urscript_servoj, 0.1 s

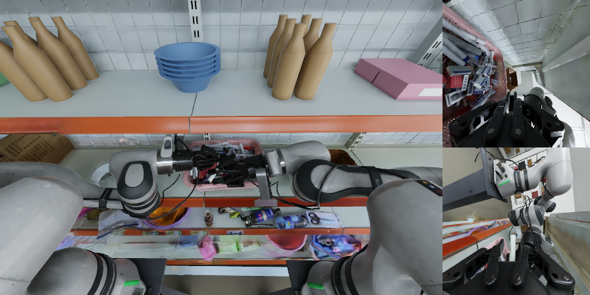R joints 98 -91 -125 -162 -59 166 -148, 280 32 170, -10 96 -26, 14 28 95, 45. L joints -100 -88 126 -163 40 190 1, 364 2 170, 24 -95 -18, -11 -21 97, 14. Camera -28 0 622, 70 1 -71, 1 -100 -1
servoj([1.7032, -1.5856, -2.1814, -2.8209, -1.0377, 2.8989, -2.5838]) # right
rq_move(125) # right
servoj([-1.7387, -1.5397, 2.2010, -2.8499, 0.6900, 3.3101, 0.0252]) # left
rq_move(216) # left

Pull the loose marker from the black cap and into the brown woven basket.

servoj([1.7303, -1.5690, -2.1776, -2.8147, -1.0417, 2.9312, -2.5582]) # right
rq_move(255) # left
